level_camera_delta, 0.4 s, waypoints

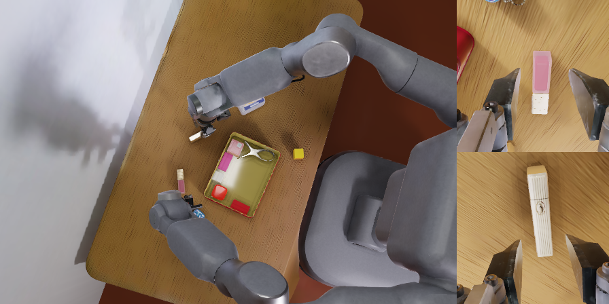R -93 1380 300, -17 98 -9, 49 0 -87, 35. L -150 1367 80, -2 98 19, -99 0 -10, 38. Camera 1448, 0 99 17, 100 0 0

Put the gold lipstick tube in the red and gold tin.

R502540500500500500493 L501499500500500500501
